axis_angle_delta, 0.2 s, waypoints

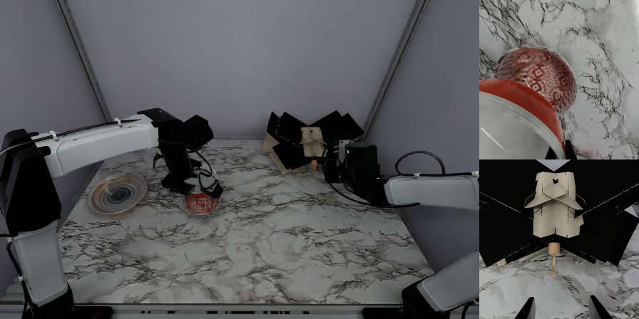R 415 -308 137, 89 2 -46, 2 -100 0, 44. L 289 145 143, 14 -5 -99, -92 37 -15, 7. Camera -173 5 657, 76 -1 -65, 0 -100 1

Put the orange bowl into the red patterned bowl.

right position: 0.0 0.0 0.0; rotation: 0.03 -0.77 -0.63 0.1; gripper: 4.5
left position: 0.1 -0.1 -0.2; rotation: -0.37 -0.84 0.41 0.4; gripper: 0.0
